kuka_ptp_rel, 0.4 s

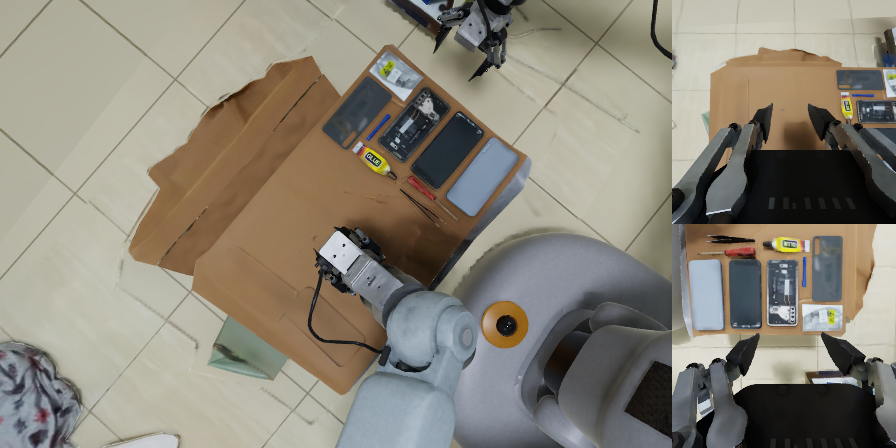R joints 25 24 -71 77 29 -7 -66, 485 -350 112, 5 40 -92, 99 -12 0, 83. L joints 139 55 -92 -117 -138 -3 -62, 498 59 174, 57 -7 -82, -12 -99 1, 49. Camera 476 66 966, 3 -5 -100, -83 -55 0

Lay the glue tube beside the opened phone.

END
